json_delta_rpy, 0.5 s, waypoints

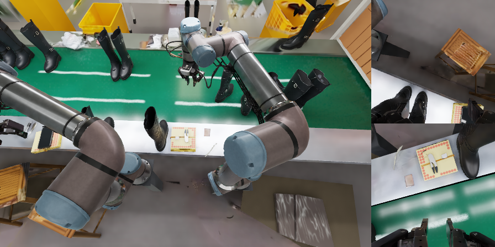R 417 4 370, 2 -5 -100, 30 95 -4, 30. L 25 710 427, 0 -1 -100, -37 93 -1, 87. Camera -190 13 1007, 48 2 -88, 4 -100 1

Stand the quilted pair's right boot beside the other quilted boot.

{"right": {"position": {"x": 114.9, "y": -152.3, "z": 0.3}, "rotation": {"roll": 2.8, "pitch": -0.7, "yaw": -11.7}, "grip": 0.34}, "left": {"position": {"x": 0.2, "y": 0.1, "z": 0.0}, "rotation": {"roll": 0.0, "pitch": 0.1, "yaw": 0.0}}}
